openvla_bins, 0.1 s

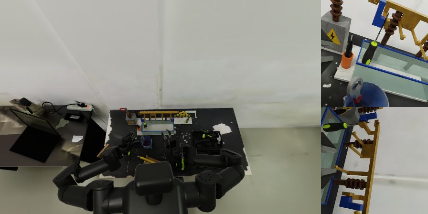R 34 190 1124, -35 -66 66, 93 -32 17, 26. L -215 219 1157, 21 -35 91, 32 91 28, 17. Camera 1300, 0 -47 -89

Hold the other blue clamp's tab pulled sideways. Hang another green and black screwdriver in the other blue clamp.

142 117 126 125 130 128 62 125 138 129 124 121 146 38
